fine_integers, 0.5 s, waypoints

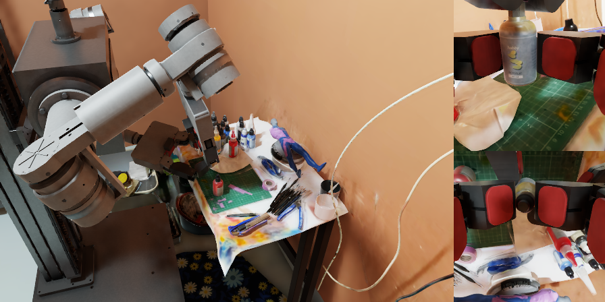R 337 42 120, 18 24 -95, -12 97 22, 2. L 356 26 83, 79 -61 -7, -60 -73 -34, 3. Camera 139 -895 884, 22 75 -62, 96 -27 0
33745,4248,12023,-1467,29233,3378,246,35638,2608,8263,18879,-10368,19799,252

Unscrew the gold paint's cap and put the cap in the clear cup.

33629,3238,15185,-1448,29214,3391,0,35896,2745,8761,18909,-10361,19808,0
